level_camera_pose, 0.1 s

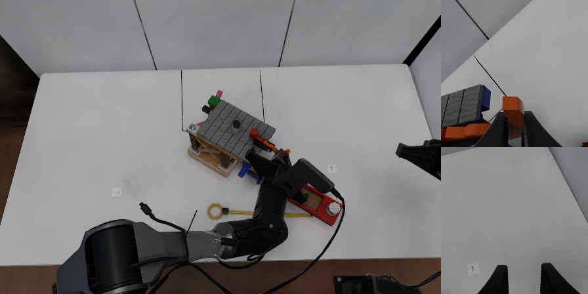R 376 542 248, 21 72 66, 96 -1 -28, 21. L 125 680 296, 27 45 85, 74 47 -48, 9. Camera 861, -2 90 43, 100 2 0
R594636312521572566596499472021 L531670324527545585574547452009

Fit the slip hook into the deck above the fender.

R594636312520572566596499472022 L531668324532548582577536448000
